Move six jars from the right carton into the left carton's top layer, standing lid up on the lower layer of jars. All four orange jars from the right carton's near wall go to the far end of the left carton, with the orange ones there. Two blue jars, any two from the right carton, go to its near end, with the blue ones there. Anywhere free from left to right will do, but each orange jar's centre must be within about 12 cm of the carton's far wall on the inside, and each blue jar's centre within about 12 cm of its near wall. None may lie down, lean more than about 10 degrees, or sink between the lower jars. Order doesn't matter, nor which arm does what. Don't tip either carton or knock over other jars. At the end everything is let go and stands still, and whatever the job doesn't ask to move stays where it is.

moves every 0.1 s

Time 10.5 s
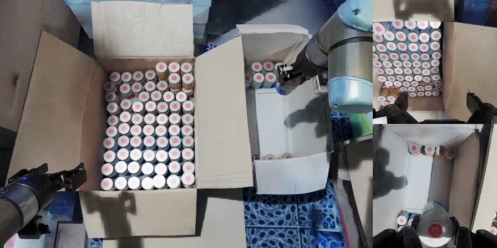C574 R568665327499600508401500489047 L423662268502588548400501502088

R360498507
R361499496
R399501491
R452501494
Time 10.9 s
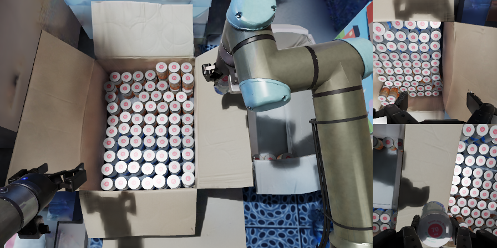C574 R525665326499600508401500489047 L423662268502588548400501502088

R488501499
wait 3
R497504499
R487516495
R472534487
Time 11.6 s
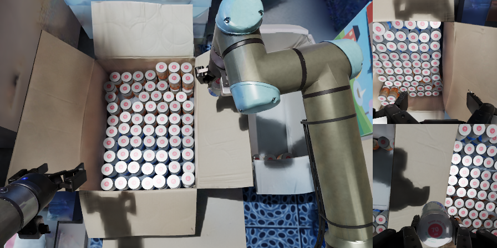C574 R521669325499600507401500489047 L423662268502588548400501502088

R459550477499500500490
R451564467
R447574456498500500490
R448581444
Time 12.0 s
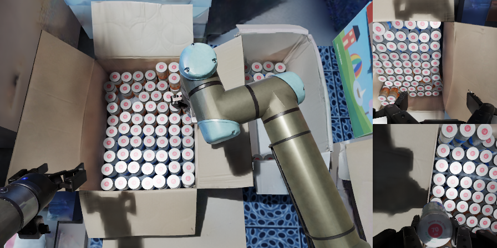C574 R503693313499600505401500489047 L423662268502588548400501502088

R453582435498500500490
R461579429
R470572429
R479561434499500500490
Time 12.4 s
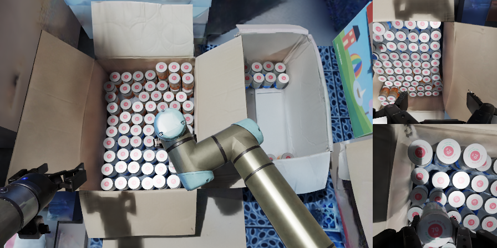C574 R489721288500600504401500489047 L423662268502588548400501502088

R487546448
R493528466
R497511485
R499501496
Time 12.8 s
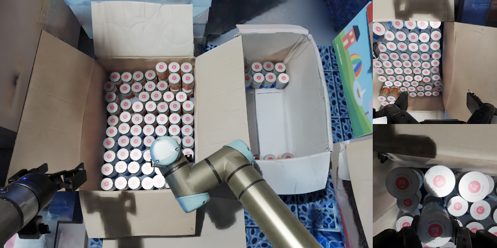C574 R487731276500600503401500489047 L423662268502588548400501502088

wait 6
R500502500
R500504499
R499505499
R499506499
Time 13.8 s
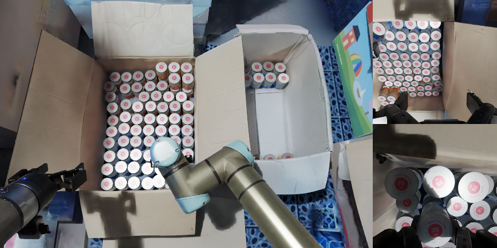C574 R486732276499600503401500489047 L423662268502588548400501502088

R499506499
R500506499
R500505499
R500505499
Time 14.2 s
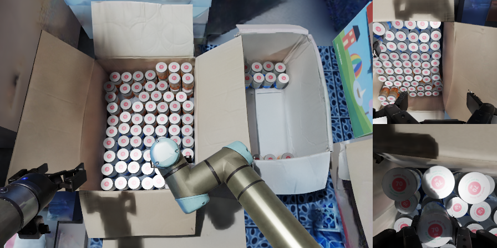C574 R486733276499600503401500489047 L423662268502588548400501502088

R500504499
R500504499
R500504499
R500505499
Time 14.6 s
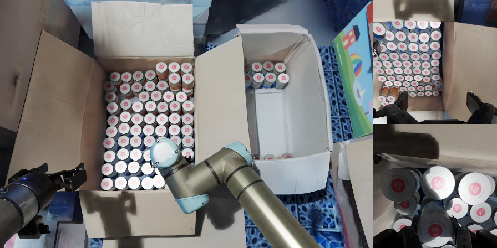C574 R486734276499600503401500489047 L423662268502588548400501502088

R500505499
R500505499
R500505499
R500505499
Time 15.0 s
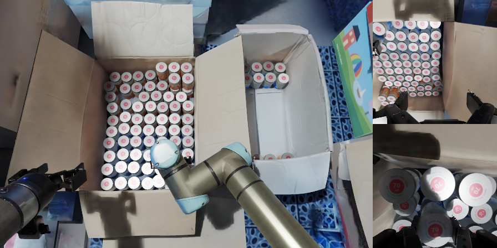C574 R486735276499600503401500489047 L423662268502588548400501502088

R500504499
R500503499
R500503500
R500502500
hold
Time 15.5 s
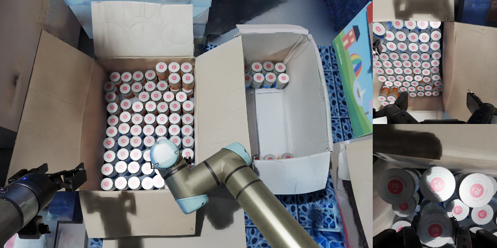C574 R486736275500600503401500489047 L423662268502588548400501502088

hold
hold
R500501500500500500514
R500501500500500500509
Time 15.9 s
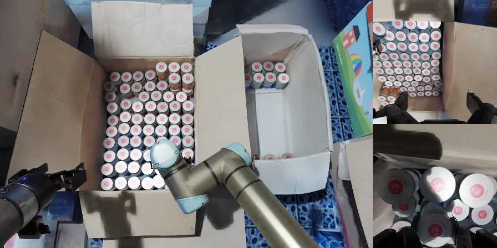C574 R486736275500600503401500489049 L423662268502588548400501502088

R500500500500500500509
R500500500500500500505
hold
hold
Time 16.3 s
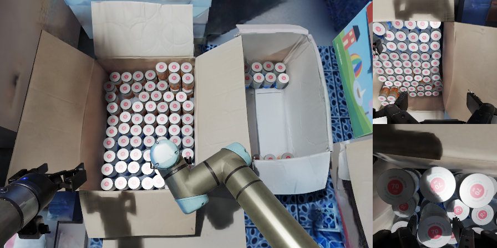C574 R486736275500600503401500489056 L423662268502588548400501502088

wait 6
R500494500
R500488500
R500483499
R500482499
R500482499
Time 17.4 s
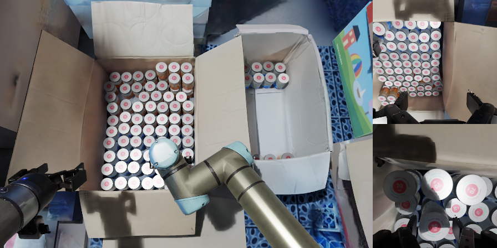C574 R486731275500600503401500489056 L423662268502588548400501502088

R500487500
R500494500
hold
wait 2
R503492507500499500500
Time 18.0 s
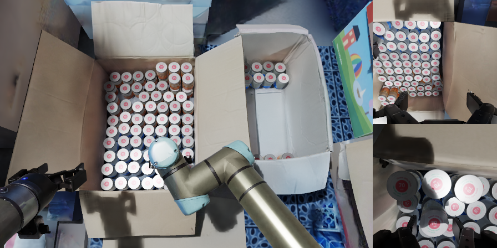C574 R486728275500600503401500489056 L423662268502588548400501502088

R512474524500496500500
R526448546500493500500
R542426561500491500500
R556411565500490500500
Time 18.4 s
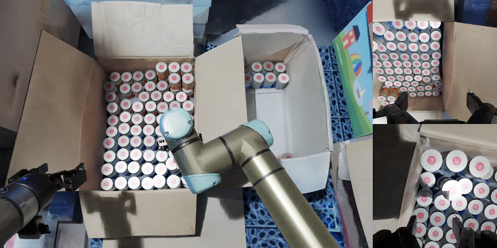C574 R497709291500600503402500481056 L423662268502588548400501502088

R565407558500489500500
R566412545500489500500
R557428530500491500500
R538452516500494500500
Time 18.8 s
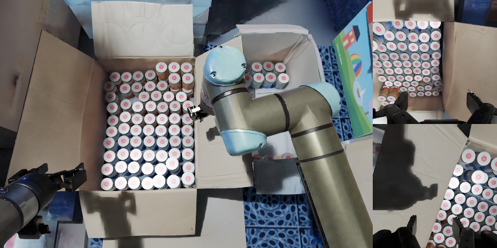C574 R517682306499600503405500469056 L423662268502588548400501502088

R518478506
R505495501
hold
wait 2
R510500511
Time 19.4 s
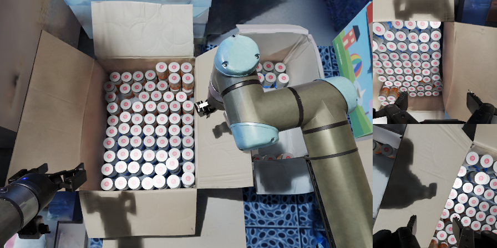C574 R522676308499600503406500467056 L423662268502588548400501502088

R537501540500498500500
R576504575499495500500
R612509595499493500500
R581508563499495500500
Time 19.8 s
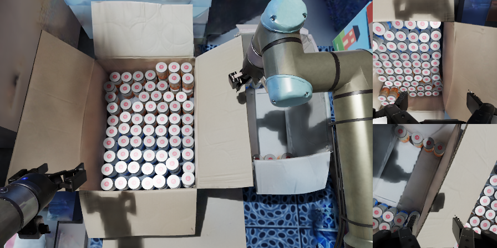C574 R550677332499600502408500462056 L423662268502588548400501502088

R586510554500496500500
R586511546499496500500
R592511546499496500500
R543507520
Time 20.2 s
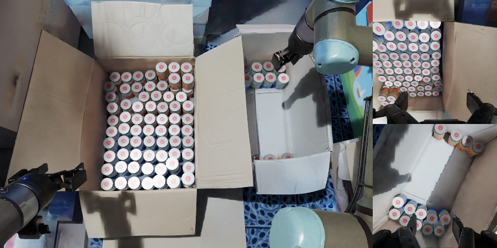C574 R579681348499600501410500457056 L423662268502588548400501502088

R510503504
hold
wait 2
R497514508500497500500
R491548526500488499500
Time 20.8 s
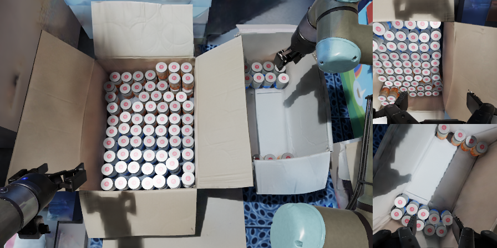C574 R579684350499600501411500455056 L423662268502588548400501502088

R482594546500477499500
R474629554499469499500
R470642548499468499500
R471629534499471499500
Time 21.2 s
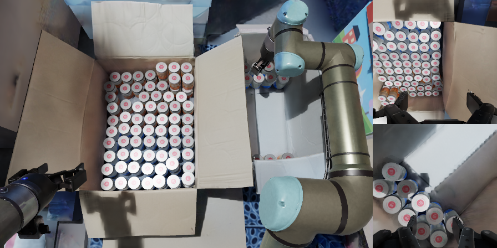C574 R570728368500600501433500426056 L423662268502588548400501502088

R479591519499480500500
R490543507499490500500
R497511502
hold
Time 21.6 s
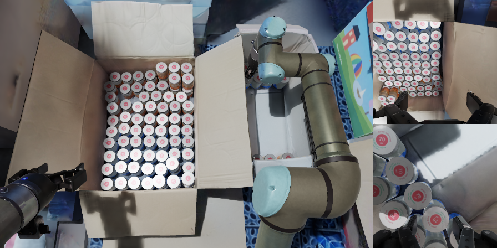C574 R566744371500600500443500418056 L423662268502588548400501502088

hold
hold
hold
R500505500500500500506
R500508499500500500506
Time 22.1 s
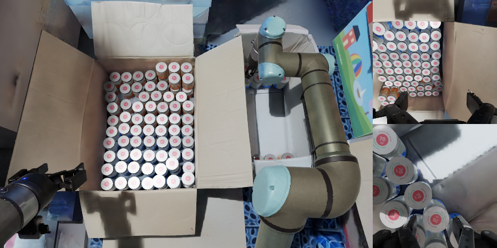C574 R566744371500600500443500418056 L423662268502588548400501502088

R499510499500500500506
R499509499
R499507500
R500506499
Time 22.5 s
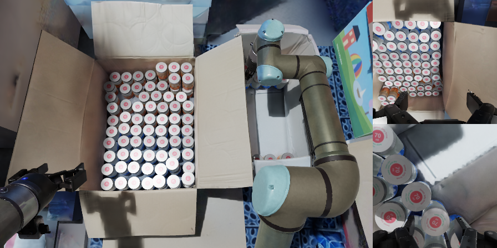C574 R566748371500600500443500418062 L423662268502588548400501502088

R500506499
R500507499
R500506500
R500506500
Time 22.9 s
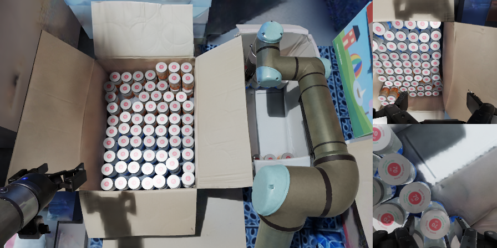C574 R566750370500600500443500418062 L423662268502588548400501502088

R500505500
R500505500
R499504500
R499504500
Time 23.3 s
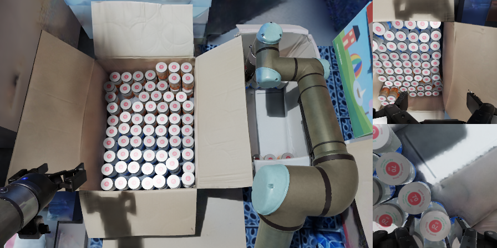C574 R566751371500600500443500418062 L423662268502588548400501502088

R500503500
R500503500
R500503500
R500504500
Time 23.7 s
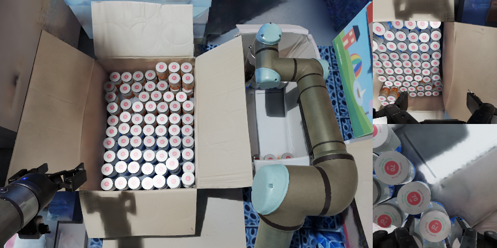C574 R566752371500600500443500418062 L423662268502588548400501502088

R500504500
R500504500
R500504500
R500504499
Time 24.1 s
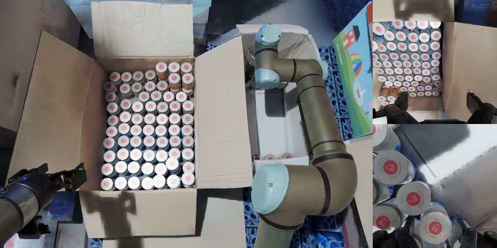C574 R566753371500600500443500418062 L423662268502588548400501502088

R500504499
R500503500
R501501501501500500460
R501501500500500500460
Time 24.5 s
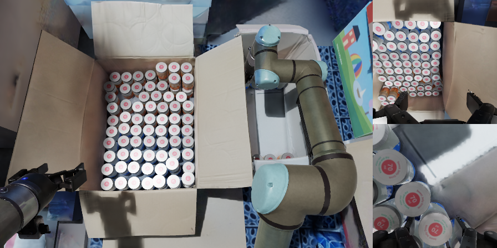C574 R566754370500600500443500418055 L423662268502588548400501502088

R500500500500500500460
R500498500500500500460
R500500500500500500460
R500500500500500500460
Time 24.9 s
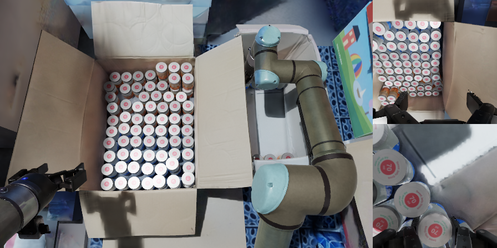C574 R566754370500600500443500418047 L423662268502588548400501502088

hold
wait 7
R500494500
R500488499
R500488499
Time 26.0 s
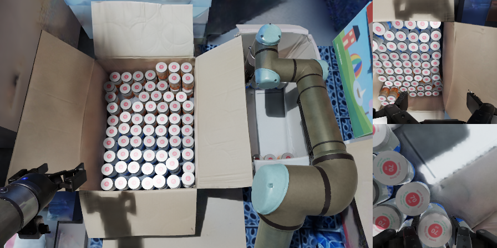C574 R566752370500600499443499418047 L423662268502588548400501502088

R499486499
R499486499
R499482499
R499486499
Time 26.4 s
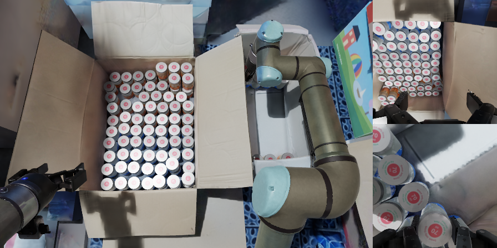C574 R566747370500600499443500418047 L423662268502588548400501502088

R499486499
R498485498
R498482498
R498482499
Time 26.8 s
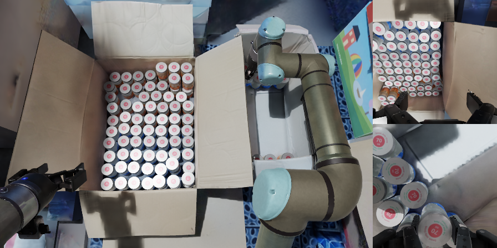C574 R565743369500600499443499418047 L423662268502588548400501502088

R499485499
R500491500
R500496500
hold
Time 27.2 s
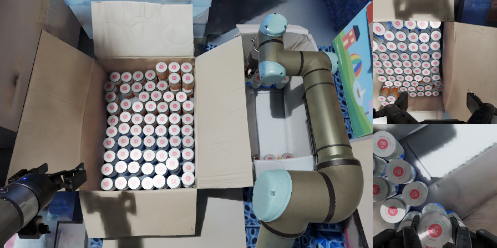C574 R565739369500600500443500418047 L423662268502588548400501502088

hold
hold
R500492498500499500490
R502470494500496501490
R505437488501491503490
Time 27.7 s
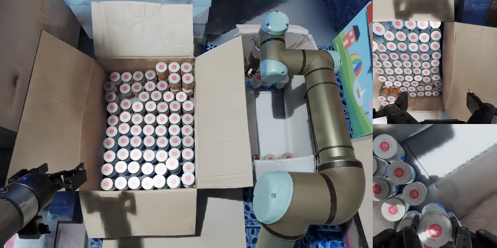C574 R565733368499600499446499416047 L423662268502588548400501502088

R508406479501487504490
R509386467501484505490
R509374454501483505490
R507371442502482505490
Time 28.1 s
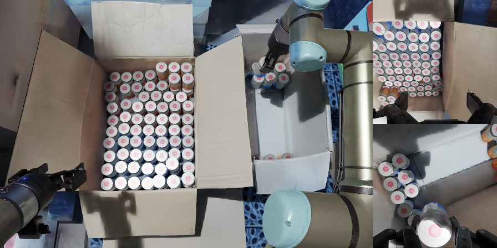C574 R568692355493600500463497407047 L423662268502588548400501502088

R505375434503482505490
R501387430503482505490
R500405433503485504490
R498428443502488503490
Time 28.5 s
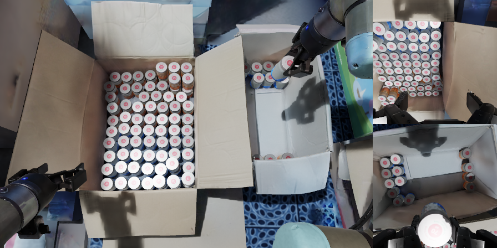C574 R569656333488599501482499402047 L423662268502588548400501502088

R499456462502493502490
R499480483501497501490
R500495496
hold
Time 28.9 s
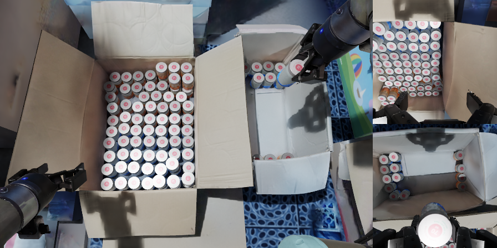C574 R568645323486599502488500401047 L423662268502588548400501502088

hold
hold
R492506502
R471521506499500499490
R440542510498499498490
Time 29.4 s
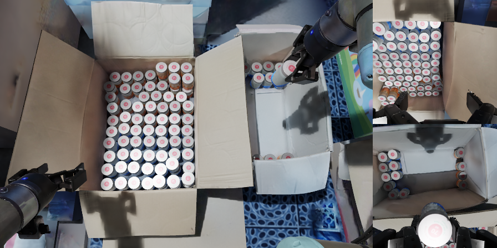C574 R565647324487599501488500401047 L423662268502588548400501502088

R408564507498499497490
R382583497497499496490
R418559494498500497490
R409564480499500497490
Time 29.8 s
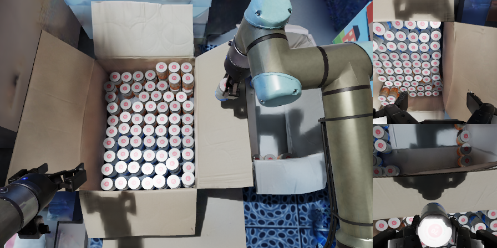C574 R528673325491600498489497401047 L423662268502588548400501502088

R396580463500500496490
R406571463499500497490
R413569451500500496490
R412576435501500496490
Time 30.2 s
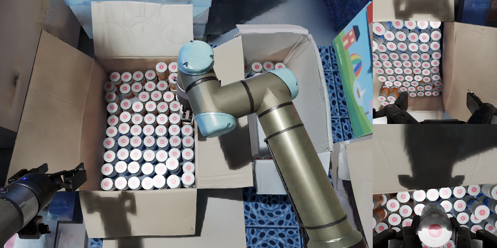C574 R494699310496600498488498401047 L423662268502588548400501502088

R422568438500499497490
R440558438501500498490
R447555435501500498490
R442564420502500497490
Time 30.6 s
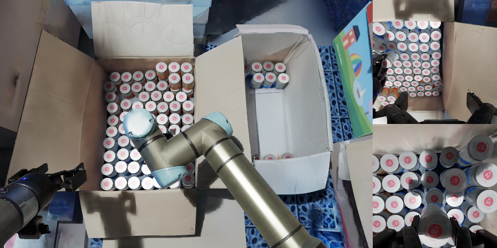C574 R468723284499600499489499401047 L423662268502588548400501502088

R468539449
R487518477
R497504495
hold
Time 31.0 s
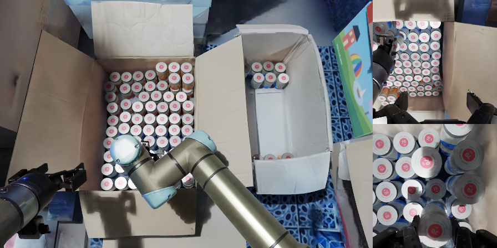C574 R462730275500600500489500401047 L423662268502588548400501502088

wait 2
R500502500
R500504499
R500505499
R499505499
R499505499
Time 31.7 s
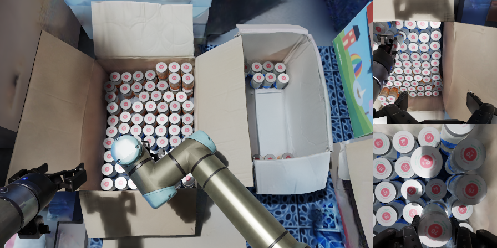C574 R462732275500600500489500401047 L423662268502588548400501502088

R499505499
R500504499
R499503499
R499502499
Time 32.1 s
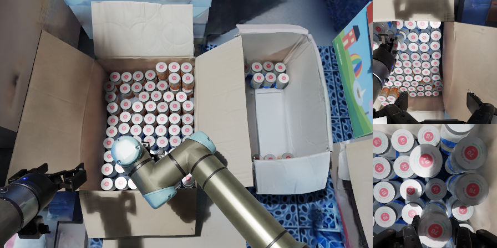C574 R462733275500600500489500401047 L423662268502588548400501502088

R499503499
R500503499
R500503499
R500503499
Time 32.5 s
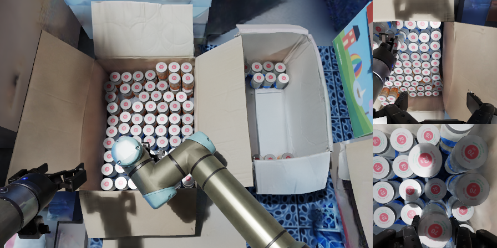C574 R462734275500600500489500401047 L423662268502588548400501502088

R499503499
R499504499
R499503499
R500503499
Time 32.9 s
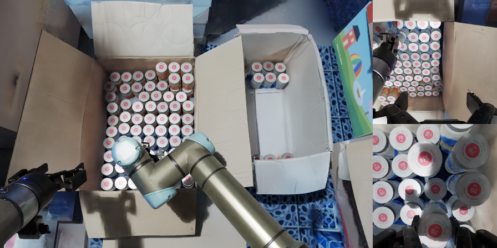C574 R462735275500600500489500401047 L423662268502588548400501502088

R500502499
R500502499
hold
hold
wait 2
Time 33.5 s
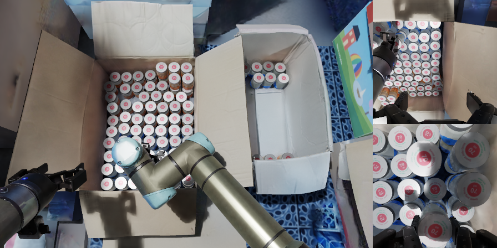C574 R462735275500600500489500401047 L423662268502588548400501502088

R500500500500500500514
R500500500500500500509
R500500500500500500509
R500500500500500500505
